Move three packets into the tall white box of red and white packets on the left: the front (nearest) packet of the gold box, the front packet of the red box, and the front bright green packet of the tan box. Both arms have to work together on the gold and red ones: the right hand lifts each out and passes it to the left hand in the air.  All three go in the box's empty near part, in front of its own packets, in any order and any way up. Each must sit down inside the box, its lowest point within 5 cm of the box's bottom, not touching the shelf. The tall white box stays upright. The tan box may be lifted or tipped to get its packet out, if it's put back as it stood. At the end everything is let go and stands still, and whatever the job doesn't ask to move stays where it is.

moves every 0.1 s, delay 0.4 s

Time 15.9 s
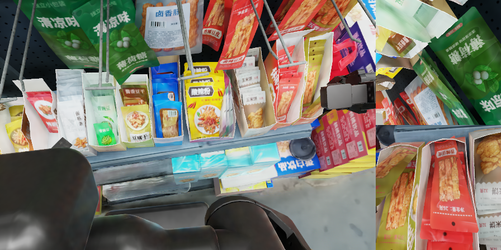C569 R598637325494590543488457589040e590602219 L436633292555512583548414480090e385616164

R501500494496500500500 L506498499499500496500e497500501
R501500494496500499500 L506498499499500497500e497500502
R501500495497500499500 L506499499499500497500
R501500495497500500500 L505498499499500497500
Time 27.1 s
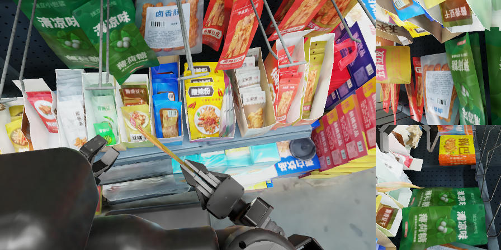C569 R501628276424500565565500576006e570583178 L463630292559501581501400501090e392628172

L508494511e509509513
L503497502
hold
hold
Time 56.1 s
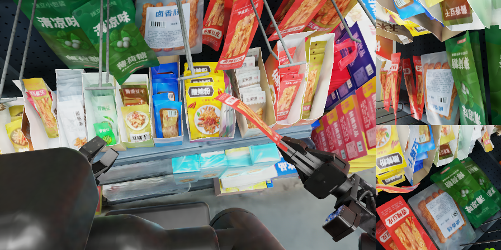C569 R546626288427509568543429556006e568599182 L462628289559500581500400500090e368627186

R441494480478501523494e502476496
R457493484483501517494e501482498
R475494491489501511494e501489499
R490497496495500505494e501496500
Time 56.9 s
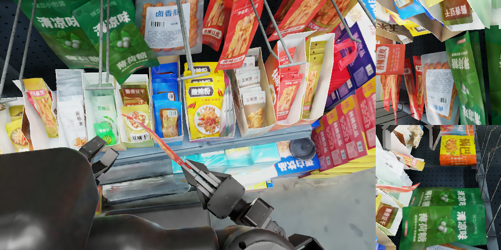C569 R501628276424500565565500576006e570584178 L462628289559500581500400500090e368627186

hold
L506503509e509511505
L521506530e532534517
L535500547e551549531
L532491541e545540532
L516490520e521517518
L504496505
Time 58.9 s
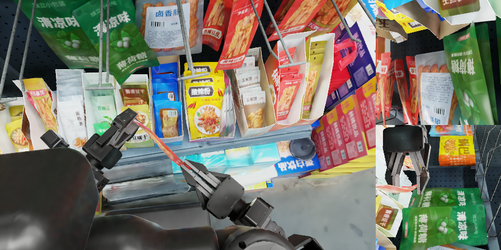C569 R501628276424500565565500576006e570584178 L473629305559500581500400500045e384643198

hold
hold
R500500500500500500534
R500500500500500500534
R500499500500500500526
R500499500500500500508
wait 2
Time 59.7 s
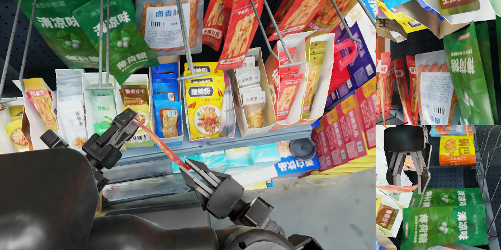C569 R501628276424500565565501576022e570584178 L473629305559500581500400500045e384643198

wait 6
L492496500505500506490
L484491500511500511490
L479489501513499513490
L479489500512499514490
L478490500512499514490
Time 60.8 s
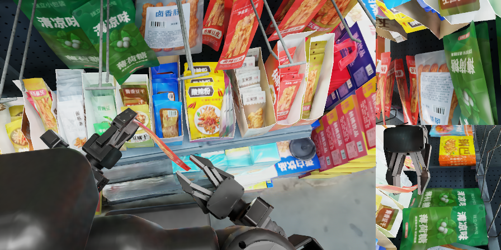C569 R501628276424500565565501576038e570583178 L472628304559500581503400498045e381642198

L477490500511498514490
L475491500510497514490
L473491500510496514490
L471493499509494514490
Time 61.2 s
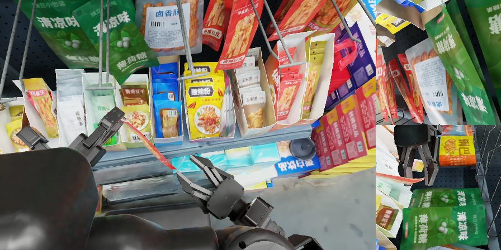C569 R501628276424500565565501576038e570583178 L463624304558498581524405481045e372637199

L469494499509493514490
L468494498508492514490
L468494498507491514490
L469494498507491514490
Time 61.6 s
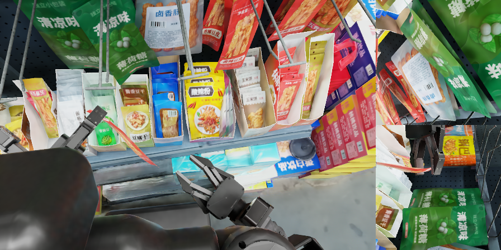C569 R501628276424500565565501576038e570583178 L452620304553498585545416470045e362629199

L468495498508492514490
L469495498507492514490e477468507
L470496499506491514490e478469510
L472496499505491514490
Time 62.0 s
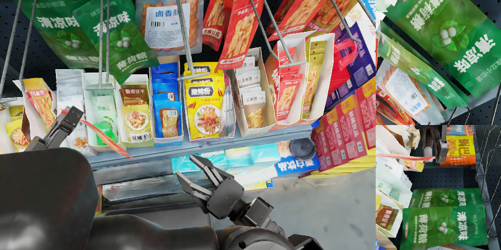C569 R501628276424500565565501576038e570583178 L439617303542499591566431469045e353619198

L473498500504491514490
L475498501503491514490
L475499501502490514490
L477498502502490514490
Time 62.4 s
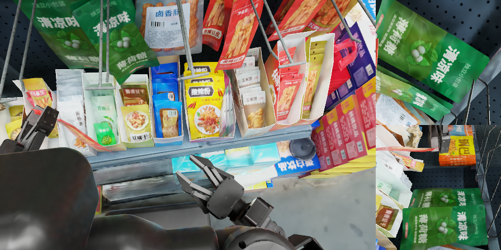C569 R501628276424500565565501576038e570583178 L427615303531498595580447473045e346608199

L479499502501490514490
L479499503500490514490e491480518
L480499503500490514490e494484513
L483501504499490513490
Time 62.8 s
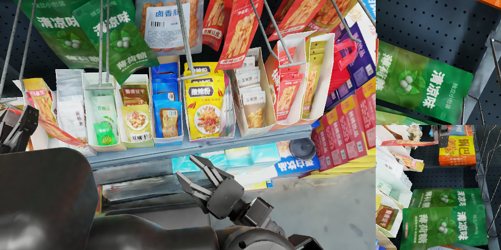C569 R501628276424500565565501576038e570583178 L414614303514500599594469487045e340598204

L482503505499490512490
L486509509499493509490
L488517512498494507490
L495525515496498504490
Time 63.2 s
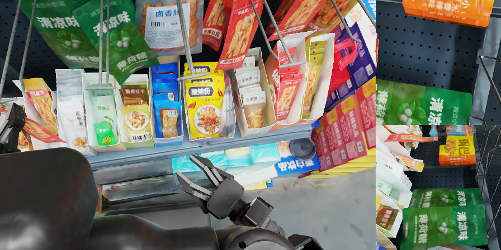C569 R501628276424500565565501576038e570583178 L404615304497503600599489504045e337592209

L498528516496500501490
L498523513497499499490
L498520512497499499490
L499517511497500499490
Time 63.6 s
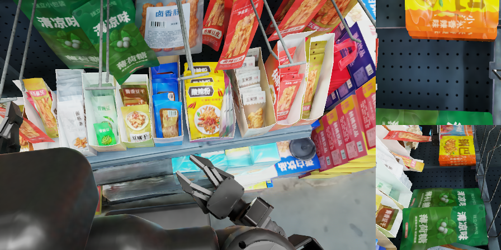C569 R501628276424500565565501576038e570583178 L400621308488506599599500512045e337594211

L498515509497500500490
L499510506
L500509505498499500490
L500509505
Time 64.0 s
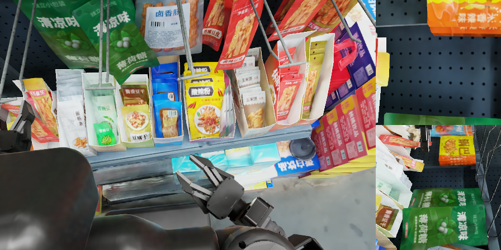C569 R501628276424500565565501576038e570583178 L399632313488512599599500512045e342605206

L500507504499500499490
L500506503498500499490e500501503
L500505503
L499504503
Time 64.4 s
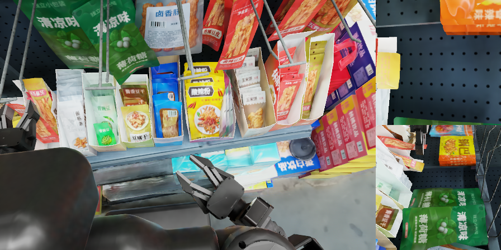C569 R501628276424500565565501576038e570583178 L398636316487515598599500513045e344609206

L500504502499501500490
L500504502
L500503502
L500502501
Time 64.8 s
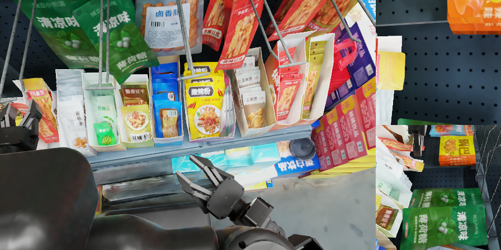C569 R501628276424500565565501576038e570583178 L398638317488517598599500513045e344610206

hold
hold
hold
L500500500499500500523
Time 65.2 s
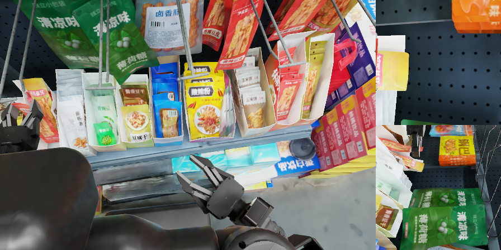C569 R501628276424500565565501576038e570583178 L398639317488517598599499512045e344611207

L500500500499500500523
L500499500500500500520
L499500500500500500506
hold
hold
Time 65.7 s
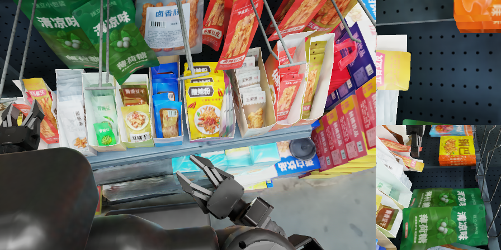C569 R501628276424500565565501576038e570583178 L398640317488518598599499512053e344611207

hold
hold
hold
hold
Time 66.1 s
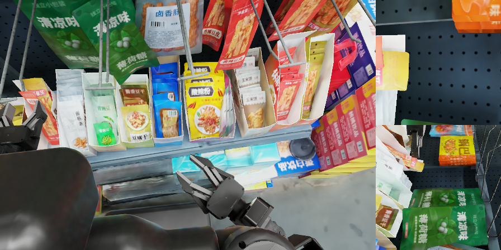C569 R501628276424500565565501576038e570583178 L398639318488518598599499512066e344610207

L501495491
L501491484
L503490483
L502495490
L502495492
L501494492
L502494492
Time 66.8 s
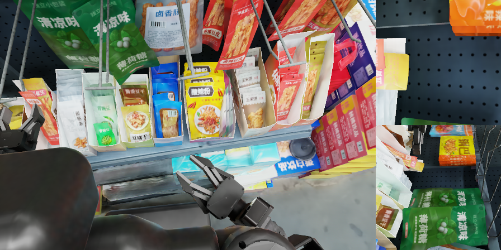C569 R501628276424500565565501576038e570583178 L398637313488518598599499512066e342606207

L502496493
L502496494
L501497495
L501497495
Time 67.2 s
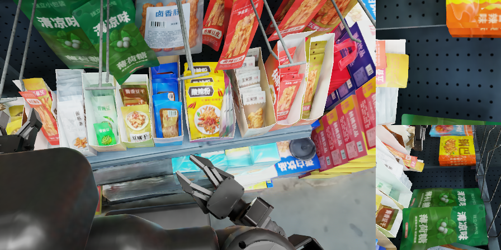C569 R501628276424500565565501576038e570583178 L399635310488518598599499512066e340602208

L501497495
L501496496
L501497497
L501498499
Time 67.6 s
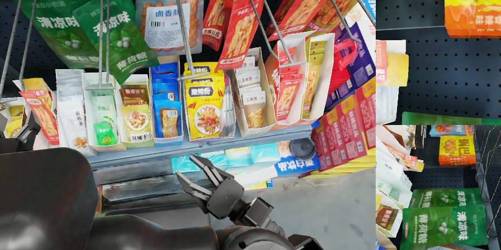C569 R501628276424500565565501576038e570583178 L399634308488518598599500512066e339599209

hold
hold
hold
L502499500e501503498
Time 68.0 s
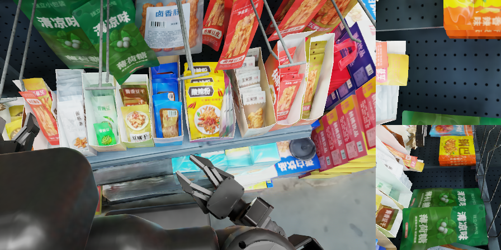C569 R501628276424500565565501576038e570583178 L399633306488518598599500512066e338597210

L506498501501502501500e501504497
L512495502503505502500e502504497
L517493502504508503500e501504498
L522493502504511503500e502504497
L526492501504513504500e502505497
L529491501505514506500e503507497
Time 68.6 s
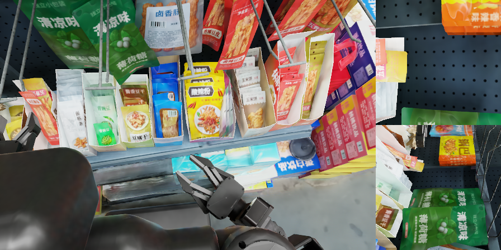C569 R501628276424500565565501576038e570583178 L402632307492516598600501508066e339598209

L533491499506515507500e503509498
L535492498506517507500e504510498
L537495496506518509500e504510498
L536497494506518511500e505511498
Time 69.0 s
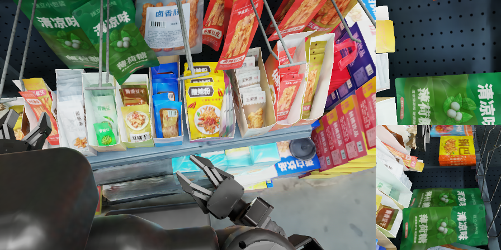C569 R501628276424500565565501576038e570583178 L411629308507511599599507492066e339599209

L537500492505519512500e505512498
L534504492504518513500e505512499
L531507491503517514500e506513500
L528510491503517515500e506513500
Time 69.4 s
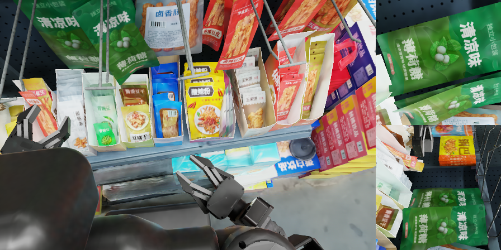C569 R501628276424500565565501576038e570583178 L429627306536506593590524464066e341604208

L523513492502516516500e506514501
L518517493501515517500e507514502
L513518495500513517500e507515503
L507519497498511517500e507515504
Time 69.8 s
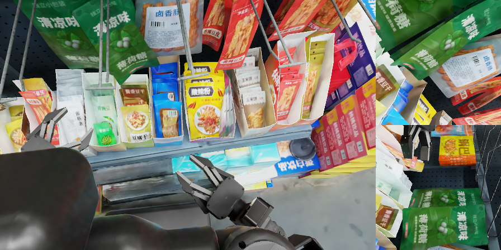C569 R501628276424500565565501576038e570583178 L443631302559513580569544442066e343608208

L503518499497509516500e508515505
L498518501497508516500e508515506
L494516501496506516500e508514506
L491514503496504515500e508514507
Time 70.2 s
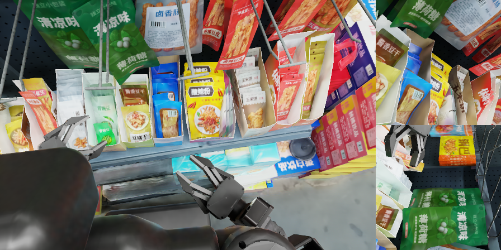C569 R501628276424500565565501576038e570583178 L449640300568532566541557429066e346614209

L489511503495503513500e508513508
L487509503494501512500e508513508
L486505503494500511500e508512509
L487503502494499509500e508511509
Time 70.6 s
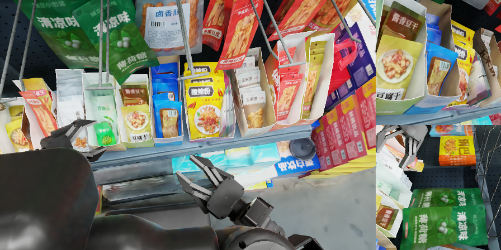C569 R501628276424500565565501576038e570583178 L446648299564553556519559422066e348619211

L487501501494498507500e508510509
L488499500493498506500e507510509
L489498500494498505500e507509509
L492496499495498504500e507508508
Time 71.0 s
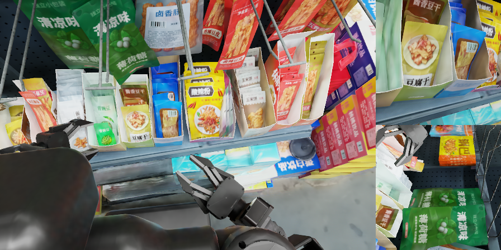C569 R501628276424500565565501576038e570583178 L441652300555568549510553416066e351623214

L493496498494497503500e506508508
L495495498495498501500e505506507
L496496498497498500500e504504505
L496496499497498500500e504504504
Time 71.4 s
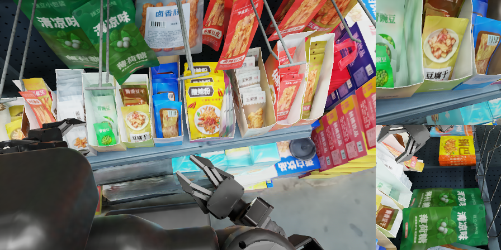C569 R501628276424500565565501576038e570583178 L435652299547577543507545411066e353627217

L499497499e504504505
L500497501499499500500e503503504
Le502502503
hold
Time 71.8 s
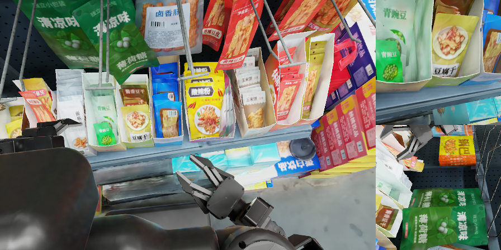C569 R501628276424500565565501576038e570583178 L432651297544582538509538408066e355629220

hold
hold
hold
R499505500500501499500e497504498
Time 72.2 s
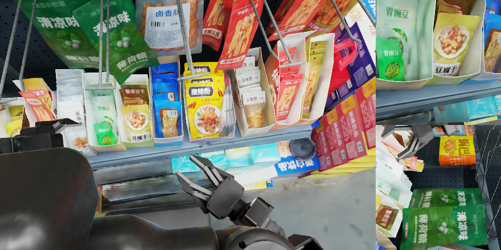C569 R501628276424500565565501576038e570584178 L432650297543582538510537408066e356629221

R496517502499502499500e492515496
R490533505497504499500e485530495
R481546509496505498500e479542496
R469553512496505499500e474553500
R455554516496503500500e469560507
R439551518497500501500e466563514
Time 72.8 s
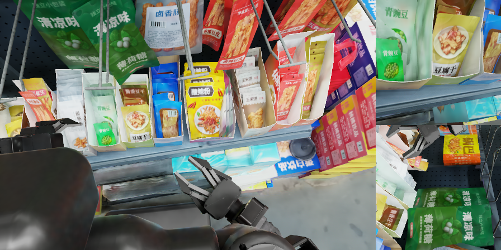C569 R499635276425503566566501575038e566591177 L432650297543582538510537408066e356630221

R426541519499497501500e464562522
R418531519500494501500e465557528
R419519517502493501500e467549531
R426510513503493500500e472539530
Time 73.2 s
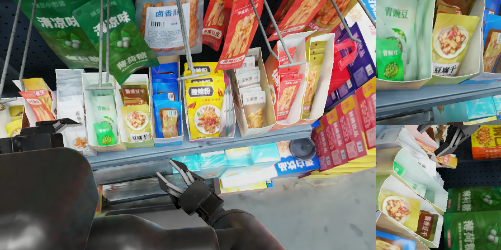C569 R481658280428510569569503572038e555611179 L432650297543582538510537408066e356630221

R441504509503493499500e478528526
R464499505503495500500e486517517
R485498503e494507507
R496500501
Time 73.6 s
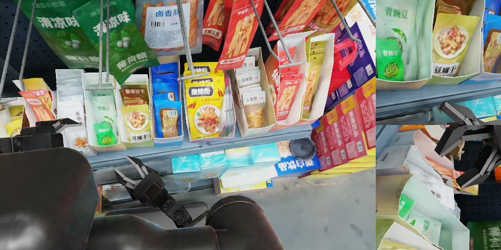C569 R449669285422510562563502578038e543630188 L432650297543582538510537408066e356630221

hold
hold
hold
hold
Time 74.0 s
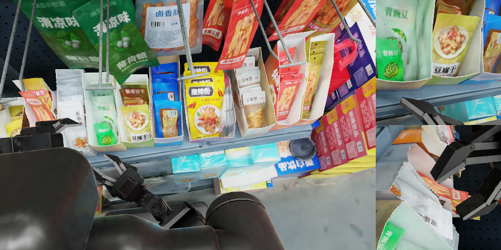C569 R441669286420509559559500581038e538636194 L432650297543582538510537408066e356630221

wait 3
R497501508e496504504
R492502522e489511514
R492502526e488513516
R496500515e494507509
R500501504
hold
hold
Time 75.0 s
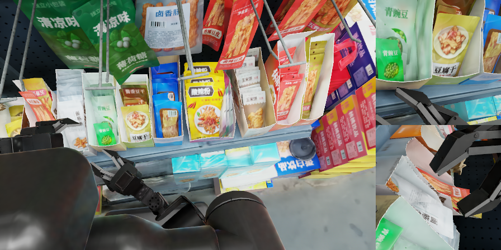C569 R437670292420509559559500581038e535638196 L432650297543582538510537408066e356630221

hold
L506503513497498506460
L512506526493496511460
L516503526496499509466
L515504527496499510484
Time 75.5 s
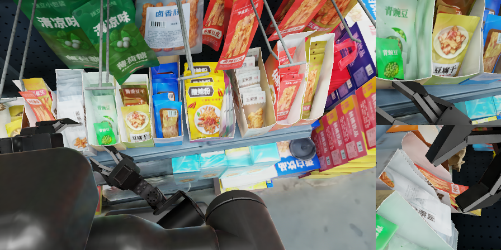C569 R437670293420508559559500581038e534640198 L432650297543582538510537408066e357630227

L514509529493497512494
L511505523497498509500
L504511516498499508500e509481533
L503520511496499508500
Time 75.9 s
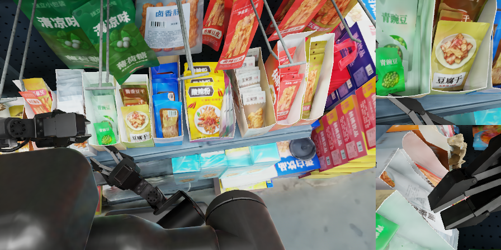C569 R437670293420509559559500581038e534640198 L435652305531590531510530405024e362631246

L502515508498499505500
L500513504498499503500
L499516502498499503500e503498504
L499516501498499504500e503498504
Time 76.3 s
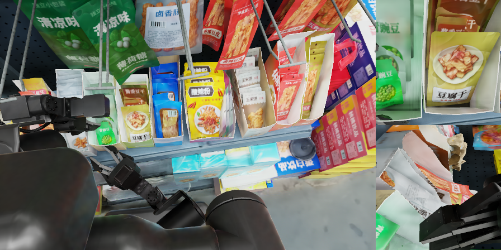C569 R437670293420509559559500581038e534640198 L439657313519595525510524403021e368625265

L498512501499499503500
L499509501
L500508500
L500507500e499499501
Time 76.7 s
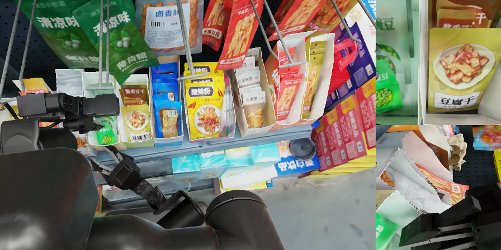C569 R437670293420509559559500581038e534640198 L439664315513597523510521403021e370624268

L499507499e499498501
L498505500
L498506500
L498506500
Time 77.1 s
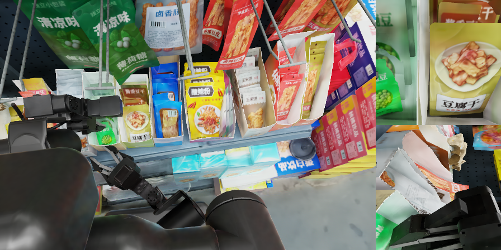C569 R437670293420509559559500581038e534640198 L439667315512597522511521403021e371625267

L498505500
L498503500
L498503500
L498502500
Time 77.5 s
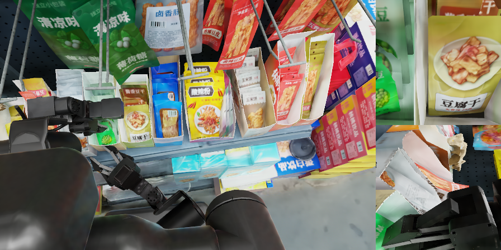C569 R437670293420509559559500581038e534640198 L439668315512597522511521403021e371625267

L498502500
L498502500
L498502500
hold
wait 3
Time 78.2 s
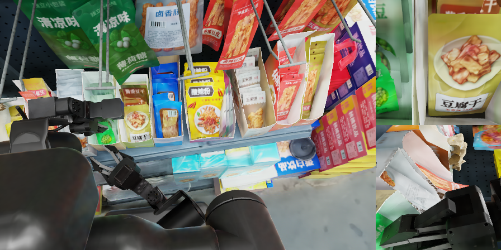C569 R437670293420509559559500581038e534640198 L439669315512597522511521403021e371626266

hold
L500502499
L501504498
L501505496
L501506495
L503502492499501499500
L505497490498501497500
